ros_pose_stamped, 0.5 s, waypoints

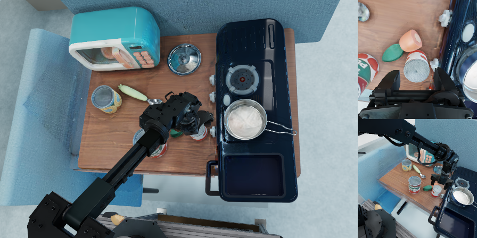R 313 -116 91, 3 1 -100, 22 -98 0, 51. Camera 162 -243 747, 23 23 -94, 11 -97 -21
pose: {position: {x: 0.3130, y: -0.1165, z: 0.0909}, orientation: {x: -0.994, y: -0.110, z: -0.014, w: 0.001}}
gripper: {position: 0.0510}

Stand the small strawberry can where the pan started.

pose: {position: {x: 0.3126, y: -0.1107, z: 0.0718}, orientation: {x: -0.993, y: -0.118, z: -0.001, w: 0.004}}
gripper: {position: 0.0518}
